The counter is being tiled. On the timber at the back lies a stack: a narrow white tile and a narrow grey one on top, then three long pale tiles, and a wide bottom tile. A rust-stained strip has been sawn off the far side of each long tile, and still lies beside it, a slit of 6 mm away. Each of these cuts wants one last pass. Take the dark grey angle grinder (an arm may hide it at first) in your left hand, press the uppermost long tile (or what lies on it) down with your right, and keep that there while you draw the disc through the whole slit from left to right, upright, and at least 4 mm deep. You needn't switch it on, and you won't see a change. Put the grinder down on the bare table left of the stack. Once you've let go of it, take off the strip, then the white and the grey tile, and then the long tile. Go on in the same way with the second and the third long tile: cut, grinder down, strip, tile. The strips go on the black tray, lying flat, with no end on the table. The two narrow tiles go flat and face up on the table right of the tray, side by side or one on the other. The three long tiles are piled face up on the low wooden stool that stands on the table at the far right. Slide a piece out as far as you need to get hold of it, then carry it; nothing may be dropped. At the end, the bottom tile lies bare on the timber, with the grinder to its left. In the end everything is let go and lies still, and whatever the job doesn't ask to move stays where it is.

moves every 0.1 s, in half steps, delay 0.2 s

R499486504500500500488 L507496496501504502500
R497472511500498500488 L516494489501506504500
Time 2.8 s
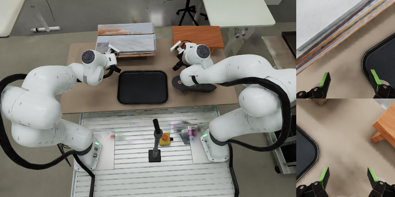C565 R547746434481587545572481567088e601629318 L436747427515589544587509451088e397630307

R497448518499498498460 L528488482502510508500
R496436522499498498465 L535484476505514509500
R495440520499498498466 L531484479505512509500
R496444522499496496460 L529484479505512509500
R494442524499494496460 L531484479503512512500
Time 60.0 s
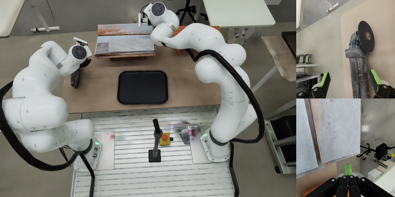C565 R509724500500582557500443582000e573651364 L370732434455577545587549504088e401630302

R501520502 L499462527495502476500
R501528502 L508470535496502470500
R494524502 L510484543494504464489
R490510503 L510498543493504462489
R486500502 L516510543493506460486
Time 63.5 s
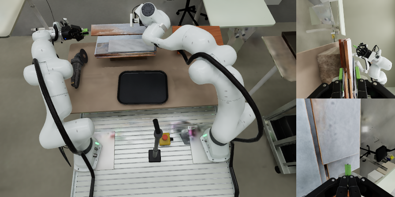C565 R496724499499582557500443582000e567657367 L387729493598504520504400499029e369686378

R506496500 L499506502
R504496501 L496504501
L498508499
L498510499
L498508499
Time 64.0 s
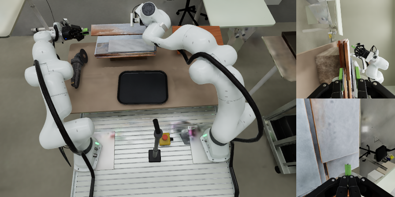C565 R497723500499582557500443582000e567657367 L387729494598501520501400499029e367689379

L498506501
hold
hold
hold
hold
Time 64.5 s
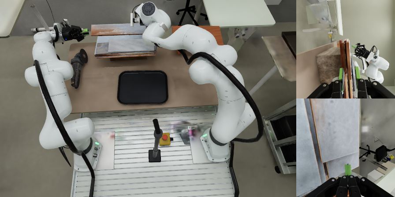C565 R497723500500582557500443582000e568656367 L387730493598501520501400500029e368689379

hold
R509498495 L511500503
R518496491500504500500 L523500508
R538490481502506499514 L536500511
R551486475506508498500 L541500511
R562486468506510498500 L538498508
R563486466506510498495 L538498508
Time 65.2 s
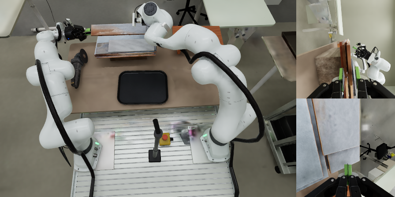C565 R500722498501582557501443582003e569654365 L391731495598501520501400500029e369689379

R562486468506510500494 L531498506499500498472
R562486468506510500500 L526500505499500498472
R564486467506510498505 L513500502499498498475
R562486468506510498500 L507498502500498500484
R562486468504510501506 L504502501500500500492
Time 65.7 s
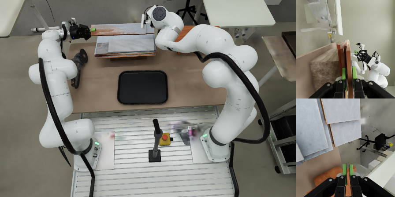C565 R518718489508579561508439579009e578642353 L400730497598500519500400500013e373687380

R562486468504510501500 L504502499500500500491
R562484470506510500500 L504500499500500500491
R562486468506510498500 L502498499
R562486468506510498500 L502494499
R562484468504510501500 L500490500
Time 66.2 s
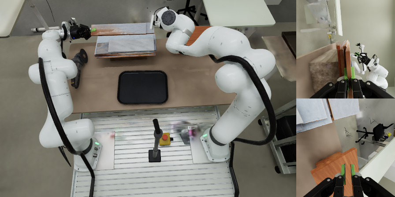C565 R535713481514576563515436575016e587635343 L400730497598500520500400500010e373687380

R562484468506510500508 L498472499501500496491
R564486467506510498508 L494456500502500493491
R562486468506510498507 L489446499502500491491
R562486468504510501500 L491450476500500492491
R564486469504510501500 L497448453502500491491
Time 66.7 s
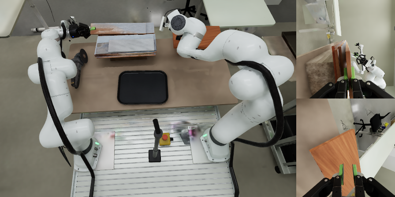C565 R551709473521573565521432570024e597631333 L400726497598499520499400500010e373684379

R560488470504510499500 L501452444502500493491
R540490478504506499500 L503466437
R521494488 L508478431
R515498494502502499500 L510484424
R510500497 L510482426
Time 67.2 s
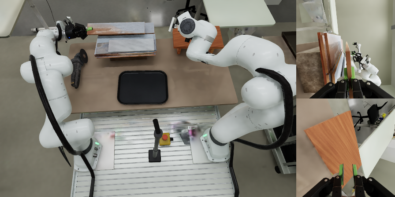C565 R564706466526571565526430567024e604629324 L398719487598497520497400499010e375673374

L510484426
L510488424e504446455
L510486426e501448454
L508484427
L510484426
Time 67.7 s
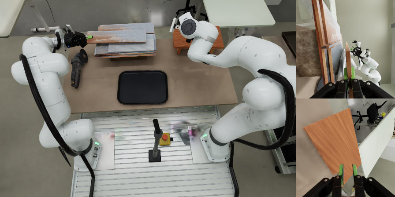C565 R566705465527571565526429566024e605629323 L401719467598497520497400499010e378657364

L512488426
L510486424
L508486425
L510484424
L510486426
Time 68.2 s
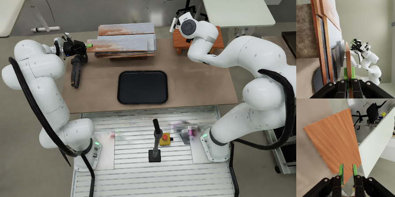C565 R566705465527571565526429566024e605629323 L403719449598497520497400499010e380647353

L510486426
L510486426
L512486426
L513486428
L526494437500500500491
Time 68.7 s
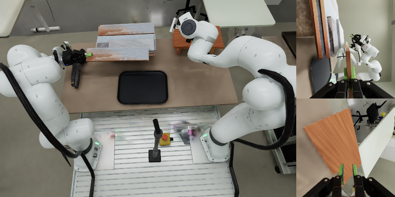C565 R566705465527571565526429566024e605629323 L405719432598497520497400499010e382641344

L540502445501500502491
L544502456501500504491
L550504465501500504491
L554508470500500506491
L564512469500500506491
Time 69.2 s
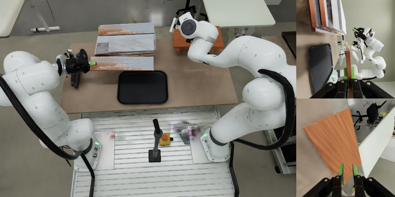C565 R566705465527571565526429566024e605629323 L413721417598500519500400499010e386635332

L565512471500500506491
L561508472500498506491
L563510472500498506491
L564510469502498506491
L562510470502500506491
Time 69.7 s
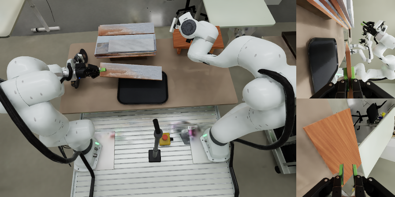C565 R566705465527571565526429566024e605629323 L429728408598511518511401500010e391632322

L559510473500500506491
L538498487
L523508493
L515518496501498498491
L521528492
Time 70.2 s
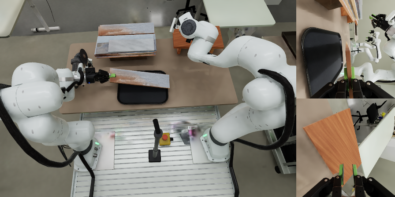C565 R566705465527571565526429566024e605629323 L442733402597518518519402500010e395630313

L521518494
L514504498501500498491
L510504497
L512502497
L512504497
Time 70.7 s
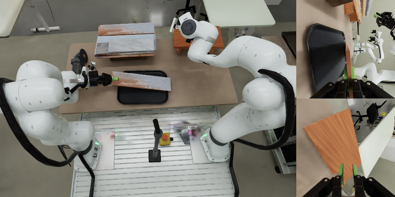C565 R566705465527571565526429566024e605629323 L445741400596520518520402500010e395631318

L508500500
L504502501
L502504501
L502508501
L501504502
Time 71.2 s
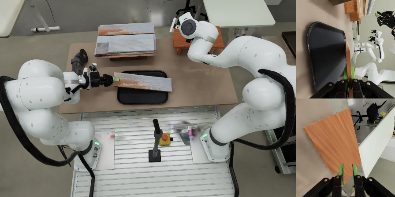C565 R566705465527571565526429566024e605629323 L447743400596519518520402500010e395631320

hold
L501496502
L501496502
L501496502
L501496502
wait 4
L502498499499500502491
hold
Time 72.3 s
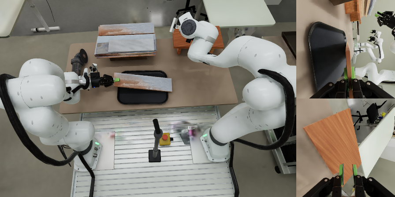C565 R566705465527571565526429566024e605629323 L447744400597519518519402500010e395631322

L502498499498500507514
L503500497499500511514
L501520498500500521524
L501534496500500529515
L497550497498500536512
L496548499499500540505
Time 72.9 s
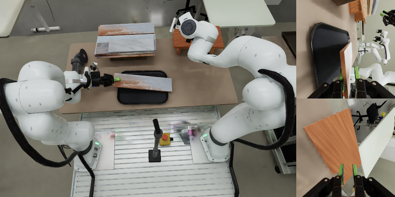C565 R566705465527571565526429566024e605629323 L447744400595526519526404500026e396631317

L493536498499500542508
L491526498499500542500
L485514498500500535506
L481510499499500532500
L475506499498500523500
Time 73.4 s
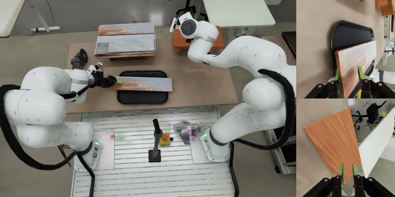C565 R566705465527571565526429566024e605629323 L445755400579559518560420501043e400630307

L471500500499500519500
L464486498501500512500
L460472499500500508500
R496502493502502499500 L463452500
R492504486506502498500 L465442502
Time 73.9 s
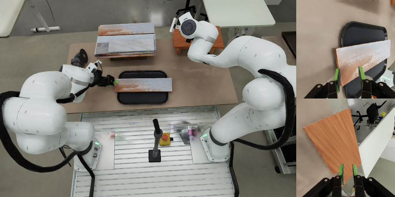C565 R566705465527571565526429566024e605629323 L438754400568571519572431501045e401630299

R491504482507500496500 L473442506
R490504474511500495500 L485444515499502504486
R486506466513502494500 L493444525498502507486
R483510461515502494500 L497442532496502507489
R483508461517504493500 L497444532497502505484
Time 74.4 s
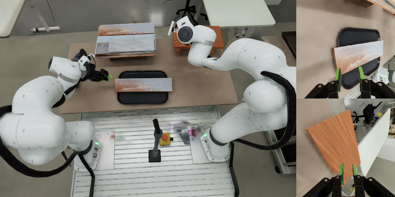C565 R563707461529566570525425561024e605629321 L432739403567572518573432501038e402632288

R485508461519504493500 L499446534497502505486
R482510457516502491500 L500444535498502507489
R479510456518502491500 L503446539496502507486
R479508456521502492500 L504446543495500505489
R480510460517502493500 L503458539497502505489
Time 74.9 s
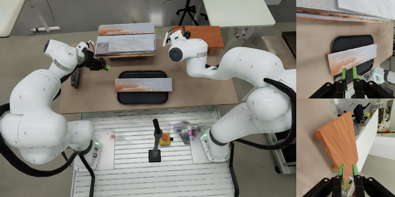C565 R558710452533555577521416551024e605629316 L433725410565575515575434501017e403632289

R473510462517504493500 L511470545498502507490
R462508463518504491500 L519480553496502507495
R444516464520502490500 L531494564496502507495e488494568
R440516473517502493500 L532506568498502507500e487496572
R439510484515502494500 L533514565498500507500
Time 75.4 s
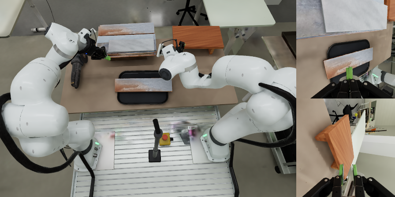C565 R550712442538539584515408536024e602629315 L436714421562577512578437502001e403631297

R435510483515504494500 L535508565498500507500
R434512481515504494500 L535508565498502507500
R435514483515502494500 L535510565498502507500
R435512483515502494500 L535510565498502507500
R436512481515502494500 L536508567498502507500
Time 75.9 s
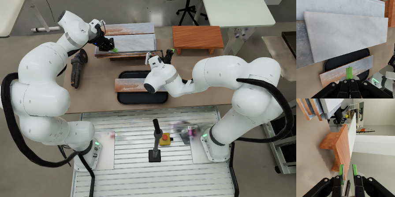C565 R532717436541524588509403522024e588631326 L446716438558581508581441503000e401631317

R434512481515504494500 L536508567
R435512483515504494500 L536510567499502504500
R435512483514504492500 L535510565498502507500
R433510484513502494500 L537508564498502507500
R434508486511502495500 L538506566498502507500
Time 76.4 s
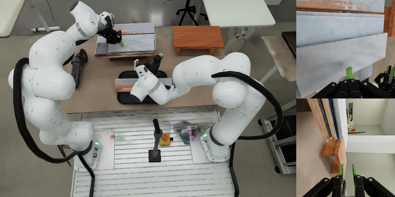C565 R517720431543511590505401510024e574637336 L454718452556583506583444503000e401635333

R435508489509502495500 L535508565497500505500
R432506494505502496500 L534506561497500505500
R430504501 L532506555499502504500
R431500505 L530504554500502506500
R433502505 L519502536
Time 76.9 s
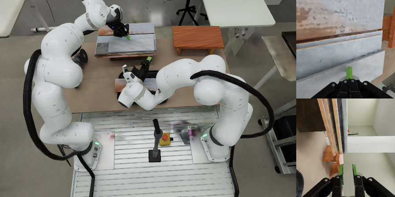C565 R497724428543501590500400501024e557649343 L464721469552585502585448503000e403644351

R432504503 L507502519
R438502503 L499500504
R459500503
R470500502 L503500503
R471500502 L503500503
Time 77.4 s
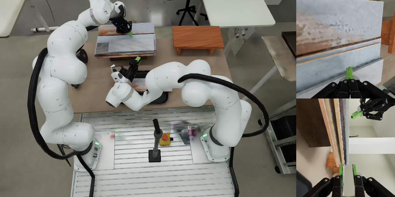C565 R481725429543501590500400501024e548658345 L467721475550587501587450503000e404650358

R470500502 L503500503
R476500503
R482498503
R485498500
R487498499
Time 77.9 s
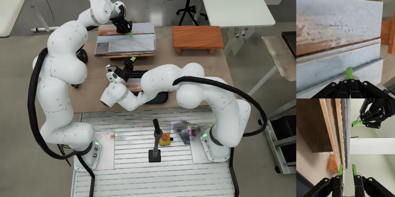C565 R473725430544501590500400501024e543664346 L467721475550587502587450503000e404650358

R487500499
R492498502
R494498500
R494498500
R496498499
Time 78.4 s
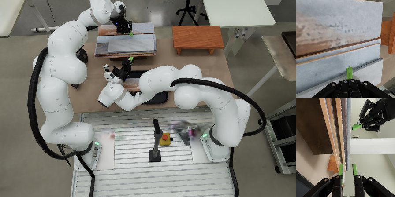C565 R470726430544501590500400501024e541667345 L467721475550587502587450503000e404650358

hold
hold
hold
hold
hold
hold
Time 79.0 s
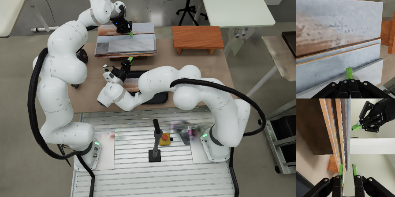C565 R469726430544501590500400501024e540668345 L467721475550587502587450503000e404650358

hold
L500502500
L500504500
L498516501
L496526499
L496524495498500501500
L499512490
L500500485
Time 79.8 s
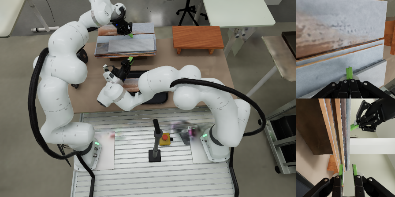C565 R469725430544501590500400501024e540668345 L467725475549587502587451503000e404650359

L499500482
L499500482
L499500484
L501500481
L501502473
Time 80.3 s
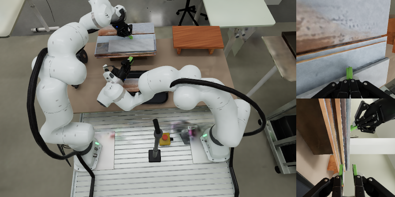C565 R469725430544501590500400501024e540668345 L467726473549587502587451504000e404649357

L501502466
L502502464
L503502466
L501502468
L501502475
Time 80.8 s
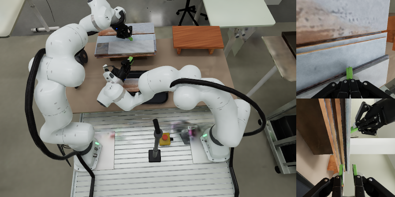C565 R469725430544501590500400501024e540668345 L467726469549587502587451503000e404646353

L501502475
L501502475
L501502473
L502504477
L501502481
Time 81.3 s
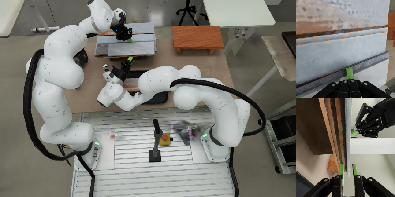C565 R469725430544501590500400501024e540668345 L467726465549587502587451503000e404644350

L501502483
L502502485
L501502487
L501502487
L501502487
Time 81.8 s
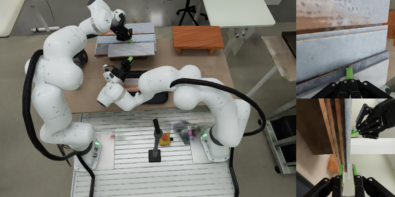C565 R469725430544501590500400501024e540668345 L467726463549587502587451503000e404643348

L501502489
L500502494
L501502496
L501502496
L501502496
L501502496
L501502496
L501502496
L501502496
L501502496
L501502496
L501502496
R498498515502500499500 L500492500
R497498528502498501500 L501482502
R495500541 L499458511
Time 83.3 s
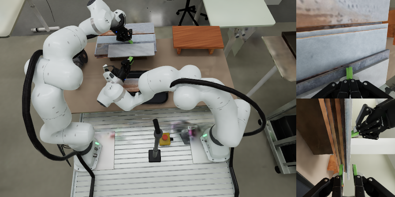C565 R469725430544501590500400501024e540668345 L467726462549587502587450503000e404642348

R495502541 L499442519
R495500533499500498476 L495454520
R493500527499500498476 L496478516
R494500516500500500479 L498496513
R496500507500500500488 L499498511
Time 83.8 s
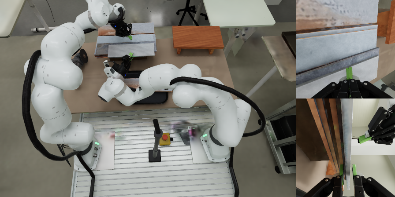C565 R469725438544501590500400501017e540669348 L467716464550587500587450503000e404642348

R497500505500498500490 L498498509
R497500505500498500490 L498498509
R497500505500498500490 L498498509
R497500505 L498498509
R499496502 L500498506
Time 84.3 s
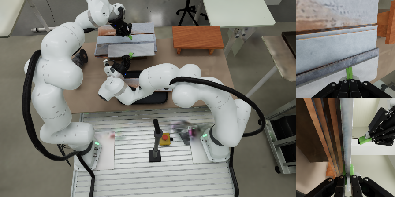C565 R469725439544501590500400501011e540669348 L467716464550587500587450503000e404643349

R500490500 L499500504
R526478489
R554468476
R548470480
R546478481
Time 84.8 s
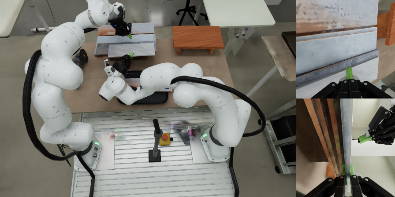C565 R471724439543502590500400502011e542667348 L467716465550587501587450503000e404643349

R550490479
R575486472
R575478470
R569480472
R569484472
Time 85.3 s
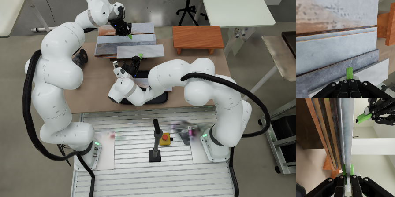C565 R486722434543502590500400502011e551654345 L467716465550587501587450503000e404643349

R571484473
R572482475
R571484478
R571486480500502500490 L493504504
R572486484 L488510508
